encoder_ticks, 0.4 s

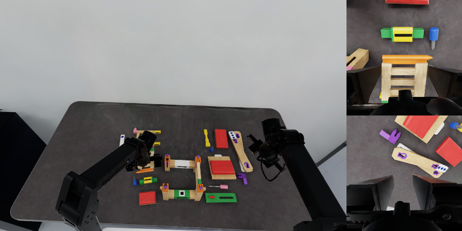R joints 1 88 86 -71 4 56, 334 -313 193, 27 -7 -96, 79 59 18, 29. L joints -23 99 73 -55 -3 -34, 322 174 76, 15 -1 -99, -18 98 -4, 78. Camera -55 41 886, 66 1 -75, 4 -100 2
2059,3048,3032,1237,2097,2682,29,1781,3173,2883,1419,2011,1656,78

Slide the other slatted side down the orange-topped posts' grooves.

2036,3098,3154,1125,1982,2779,29,1676,3060,2828,1483,1917,1593,37
